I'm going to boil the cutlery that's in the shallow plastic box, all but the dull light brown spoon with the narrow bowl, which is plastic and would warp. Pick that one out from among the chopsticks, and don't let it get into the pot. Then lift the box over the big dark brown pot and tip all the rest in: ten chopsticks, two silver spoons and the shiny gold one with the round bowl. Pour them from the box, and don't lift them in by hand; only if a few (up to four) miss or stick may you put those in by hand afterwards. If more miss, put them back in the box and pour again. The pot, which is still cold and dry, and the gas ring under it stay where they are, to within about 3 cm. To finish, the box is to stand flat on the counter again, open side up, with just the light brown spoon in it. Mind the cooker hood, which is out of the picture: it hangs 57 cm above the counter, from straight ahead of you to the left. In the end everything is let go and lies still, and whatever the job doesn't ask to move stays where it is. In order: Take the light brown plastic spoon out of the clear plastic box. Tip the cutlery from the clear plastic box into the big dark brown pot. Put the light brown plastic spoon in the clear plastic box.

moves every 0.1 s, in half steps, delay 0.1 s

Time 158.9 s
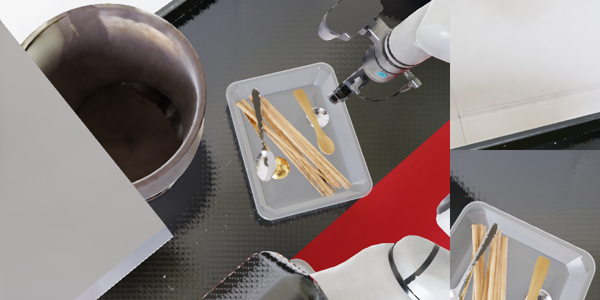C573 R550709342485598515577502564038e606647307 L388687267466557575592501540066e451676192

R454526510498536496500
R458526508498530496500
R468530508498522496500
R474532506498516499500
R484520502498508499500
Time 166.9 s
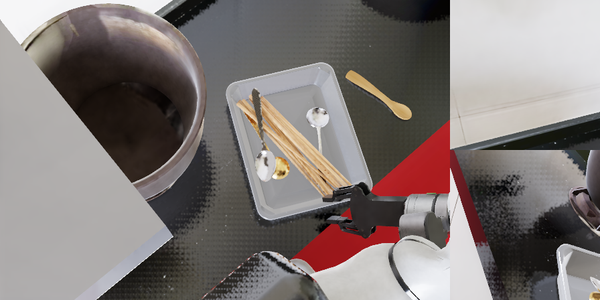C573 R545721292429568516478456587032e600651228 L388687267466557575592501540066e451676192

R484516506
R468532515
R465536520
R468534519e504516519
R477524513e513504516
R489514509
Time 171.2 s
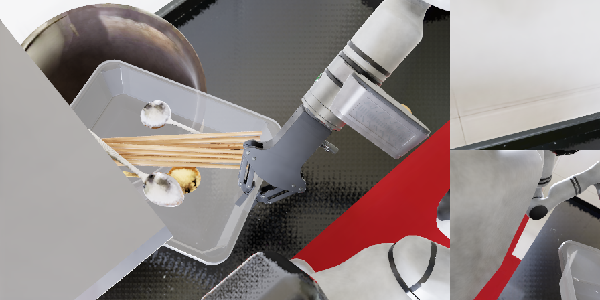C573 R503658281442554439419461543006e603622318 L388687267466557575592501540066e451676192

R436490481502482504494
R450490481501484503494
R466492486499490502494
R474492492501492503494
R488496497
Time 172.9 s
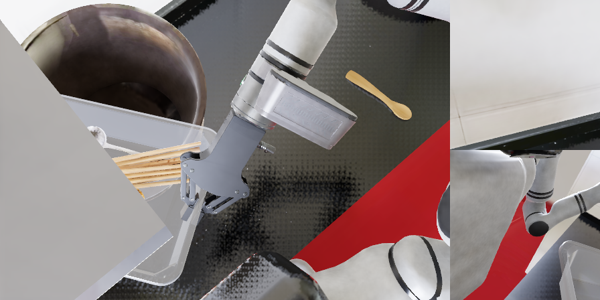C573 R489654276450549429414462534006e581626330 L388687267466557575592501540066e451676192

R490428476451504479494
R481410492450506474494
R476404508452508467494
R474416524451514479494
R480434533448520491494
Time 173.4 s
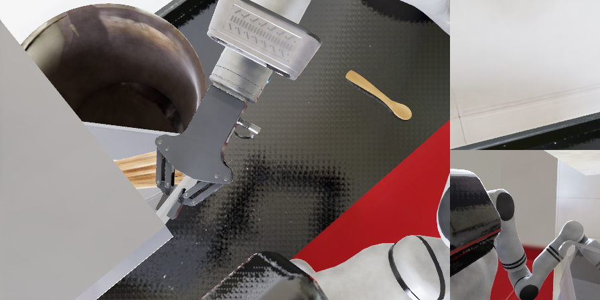C573 R484634275452525416413501550006e574628331 L388687267466557575592501540066e451676192

R482458548444526494494e530566481
R482470558443528495494e533574472
R486488568442528500494
R489496577446530502494
R493494582446532505494
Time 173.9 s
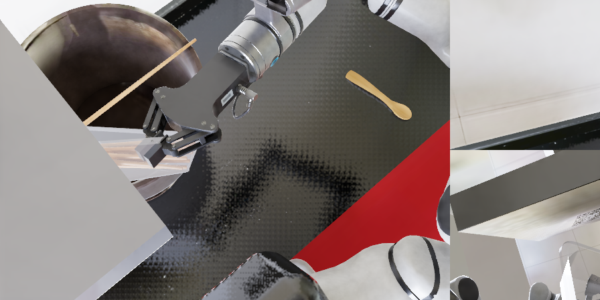C573 R479626289433488426427532561006e581642325 L388687267466557575592501540066e451676192

R498488581447532507494
R507490568453528509494
R512492557459526511494
R516496544466522511494
R516502537472518510494
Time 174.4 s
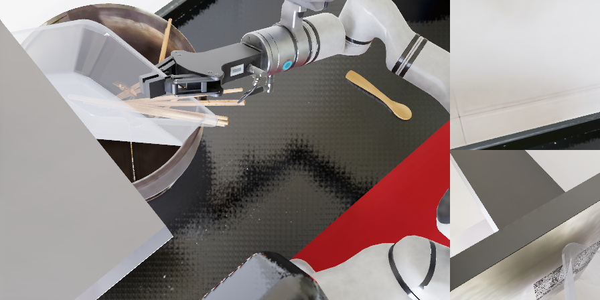C573 R480624308420456460441553560006e589658311 L388687267466557575592501540066e451676192

R514502526477514509494
R512502518481510507494
R508502506491504503494
R503502499
R502500497
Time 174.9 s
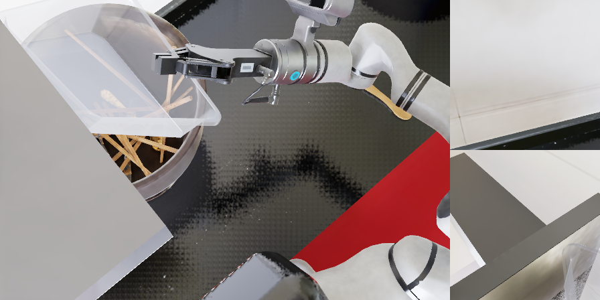C573 R482624313419448473443558558006e591664303 L388687267466557575592501540066e451676192

R501500496e497506493
R501500496e497506493
R502500494
R503500495
R503500495
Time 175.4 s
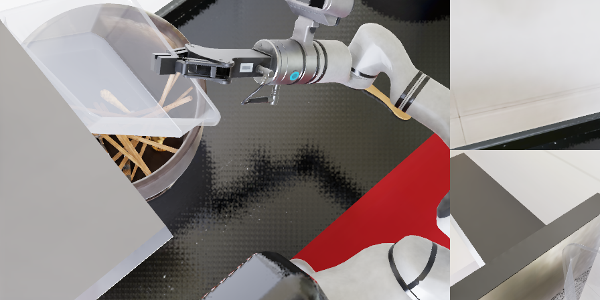C573 R482624313419448473443558558006e591665303 L388687267466557575592501540066e451676192

R503500495
R503500495
R502500494
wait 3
R507502493509498508494
R513504485520498516494
R516508480529496525494
R521512476538494530494
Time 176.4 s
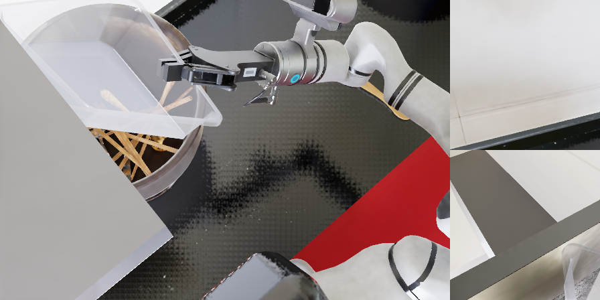C573 R484625311424445467439547563006e587665304 L388687267466557575592501540066e451676192

R520518477544492535494
R520520477550490541494
R556520475550500515494
R592518471551512489494
R618530483552528473494
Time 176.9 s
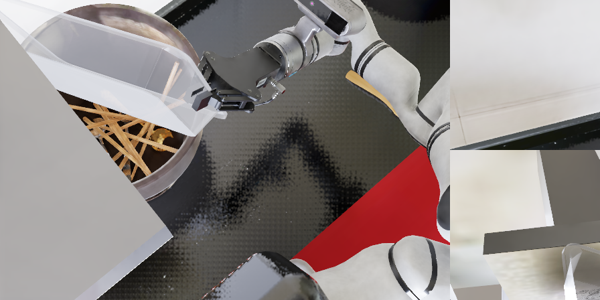C573 R494630304437449441430502572006e578662311 L388687267466557575592501540066e451676192

R621538485551532464494e671438437
R625544486550532462494e653424417
R624548488549532463494
R620562490547530462494
R617572492547530459494
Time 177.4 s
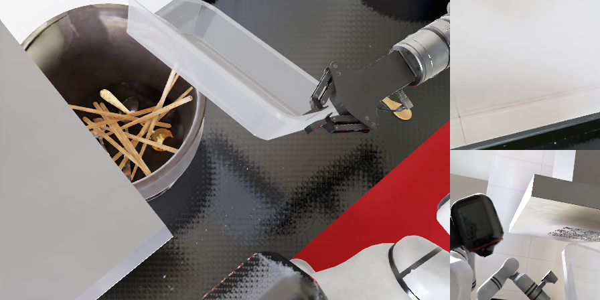C573 R526639300414497448450481584006e614646294 L388687267466557575592501540066e451676192

R596596497541528460494
R577616501537524463494
R546630507530518467494
R523632508522514471494
R502634511517510475494
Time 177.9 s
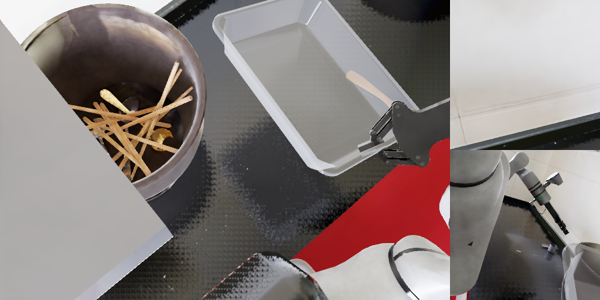C573 R545667300413540472457465583006e624638271 L388687267466557575592501540066e451676192

R490634510515508478494e476558467
R485634512515508478494e470564470
R482632509513508480494
R483624510514506483494
R485616512514506483494
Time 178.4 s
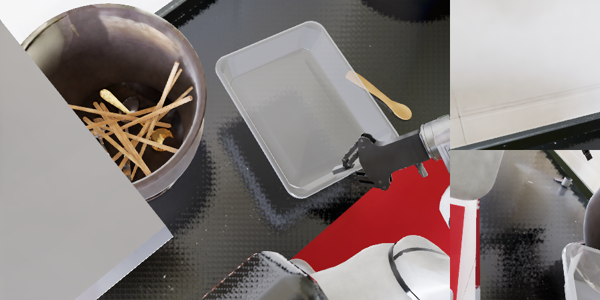C573 R544702302422561484455463581006e618650263 L388687267466557575592501540066e451676192

R486600510510504485494
R488586507507504490494
R493568507503502495494
R495556504
R495536504
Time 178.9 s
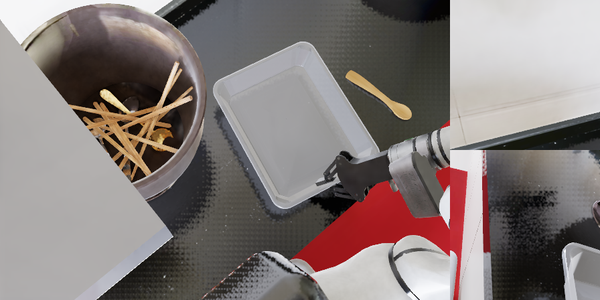C573 R542725303429569490453462580006e612658260 L388687267466557575592501540066e451676192

R497524501
R499510502
R499504502
hold
hold
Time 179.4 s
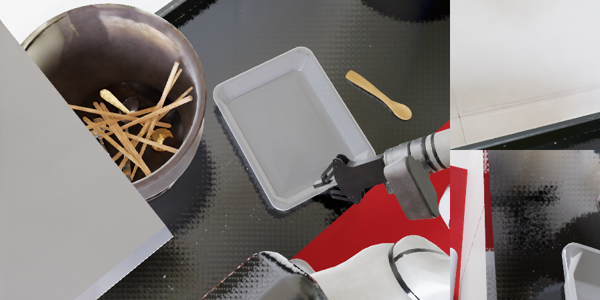C573 R541729303429569490453462580006e610660260 L388687267466557575592501540066e451676192

R499500502502502501525
R499500502502502501525
R500500500500500500519
hold
R507482490
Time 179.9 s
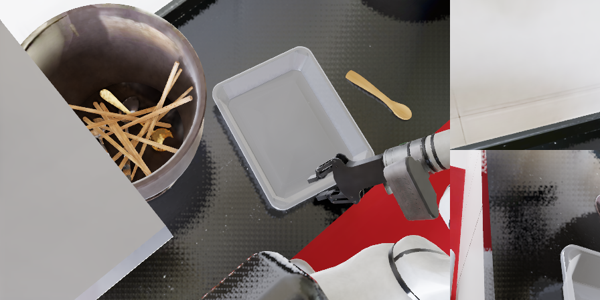C573 R541729303428569491453462580029e611660259 L388687267466557575592501540066e451676192

R513464480
R525444474498504496500
R533430472497508493500
R544446510490526486500
R554470549484544477500
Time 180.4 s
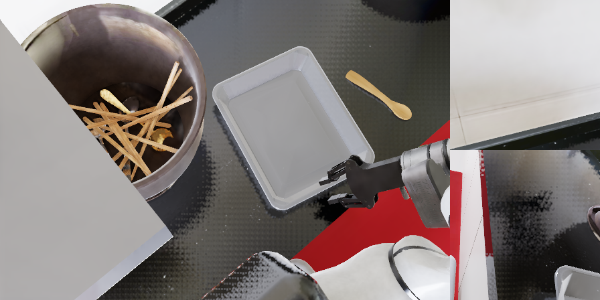C573 R545716300429570494458465584029e614653254 L388687267466557575592501540066e451676192

R552486574484548474500
R549498577484546474500
R548500583486546474500
R549498581486546474500
R548496583486544474500
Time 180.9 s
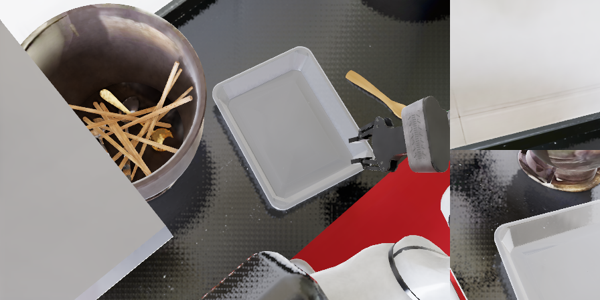C573 R557713318447584509497487599029e620646261 L388687267466557575592501540066e451676192

R547496585486544474500
R546504582485544473500
R547512577484544474500
R546518572487540477500
R543524565487538477500
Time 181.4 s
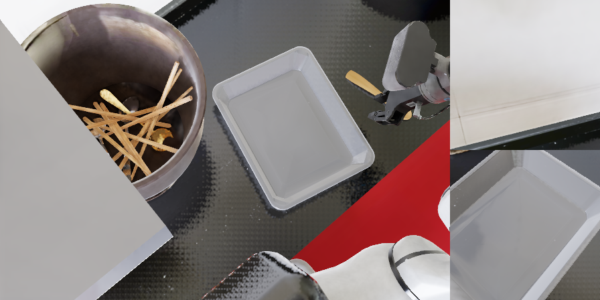C573 R569715338472595513540499592029e621642283 L388687267466557575592501540066e451676192

R536530554489532481500
R530530549491526484500
R526530537492522487500
R520524531493518488500
R512514515496510495500
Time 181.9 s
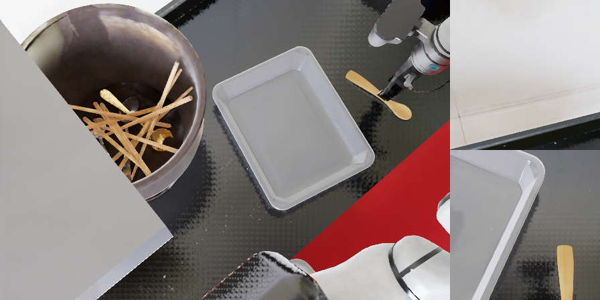C573 R577723349489599509563500578029e615643298 L388687267466557575592501540066e451676192

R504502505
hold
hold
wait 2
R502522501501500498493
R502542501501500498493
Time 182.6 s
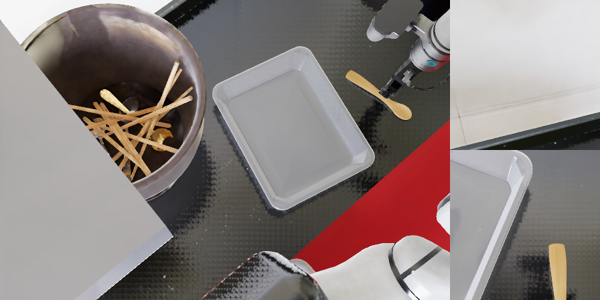C573 R578725351490599508565500576028e613643299 L388687267466557575592501540066e451676192

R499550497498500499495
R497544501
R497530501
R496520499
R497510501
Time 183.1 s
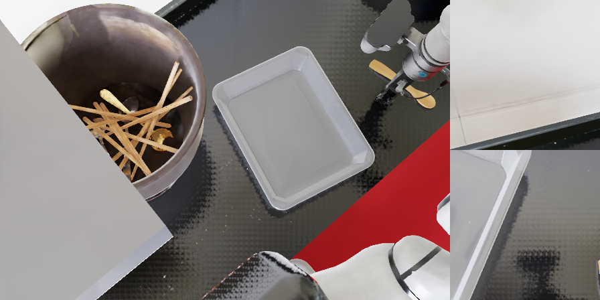C573 R578734351491599508565500576023e611648299 L388687267466557575592501540066e451676192

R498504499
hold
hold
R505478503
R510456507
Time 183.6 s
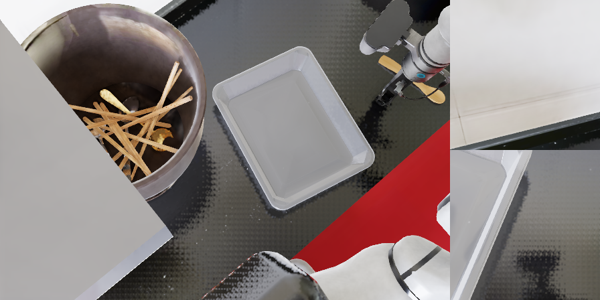C573 R578734351491599508565500576023e611648299 L388687267466557575592501540066e451676192

R545456523500498500500
R572470532500496500500
R581492533501498498500
R568506532
R540526520
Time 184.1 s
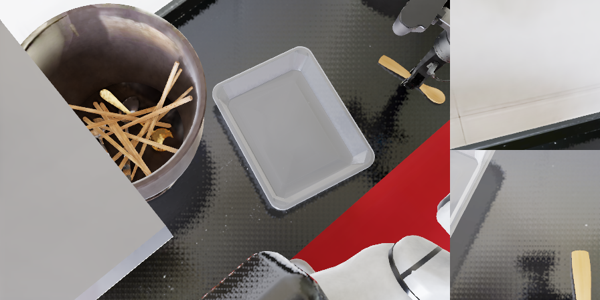C573 R591728356490599507562500578023e614643300 L388687267466557575592501540066e451676192

R514536512
R499534502
R498522499
R497510501
R497504501
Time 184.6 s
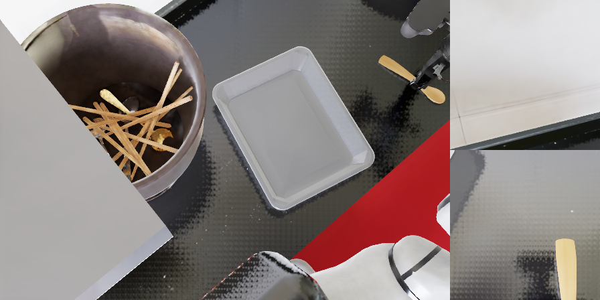C573 R595734359490599508563500578023e612645301 L388687267466557575592501540066e451676192

R499502502
hold
hold
hold
R500502500500498500476
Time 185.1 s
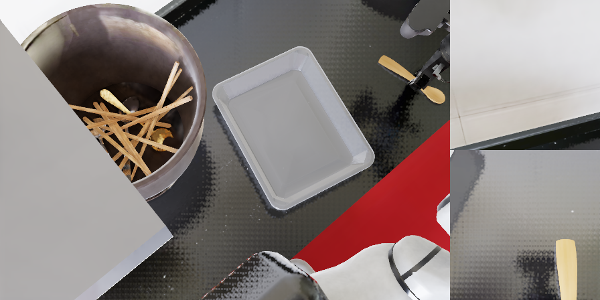C573 R595735359490599508563500578023e612645301 L388687267466557575592501540066e451676192

R500504500500498500476
R498502499500500500486
R499502497498500499489
hold
hold
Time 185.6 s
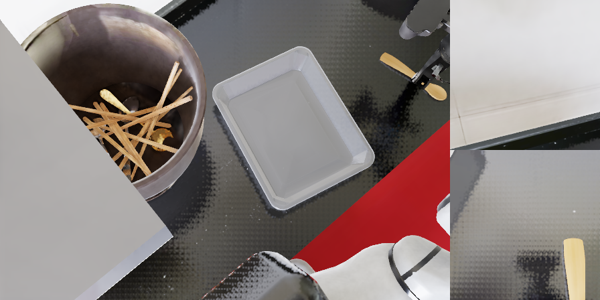C573 R595735359490599508562500578000e612645301 L388687267466557575592501540066e451676192

R500500500
hold
hold
hold
hold
R502496501500500500525
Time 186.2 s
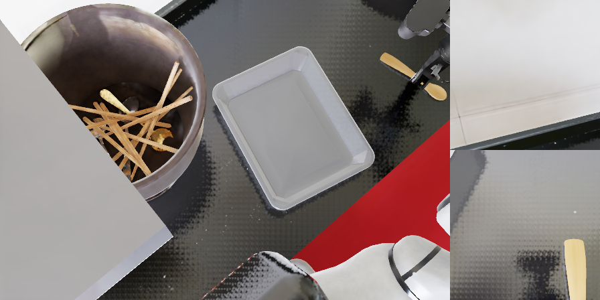C573 R595735359491599507562500578000e611645301 L388687267466557575592501540066e451676192

R503492502500500500525
R506492509502500501519
R511498512500498500505
R509504508
R502508504
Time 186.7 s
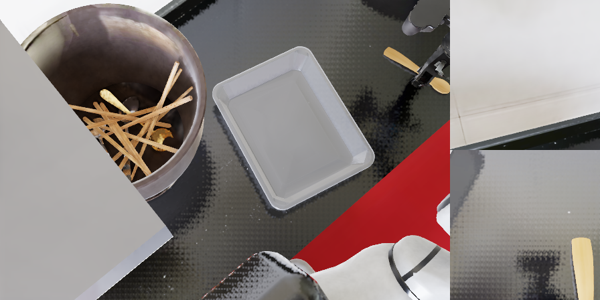C573 R596734360490599507561500579023e611644302 L388687267466557575592501540066e451676192

R500510500
R500510500
R499510497
R501510496
R501510496
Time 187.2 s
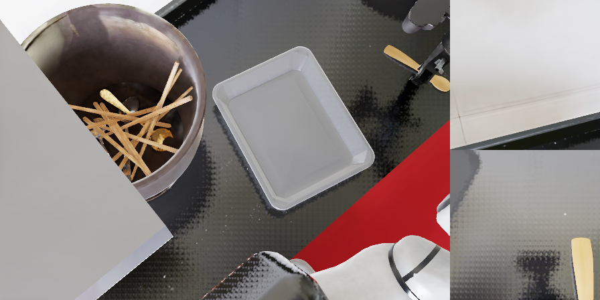C573 R596734361491599508561500579023e611644303 L388687267466557575592501540066e451676192

R499510494
R499510494
R500510493
R500510493
R499510494
R499508494
R500508493
R500510493
R500510493
R500508493
R500508493500500500476
R500510493500500500476
R498508492499500502487
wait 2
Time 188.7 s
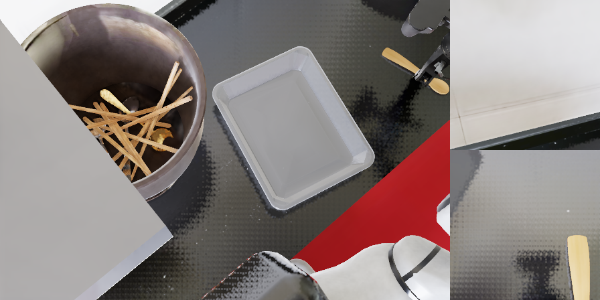C573 R596736360491599508561500579000e611645302 L388687267466557575592501540066e451676192

hold
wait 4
R500492500
R500482500
R504472508
R509466518501498498500
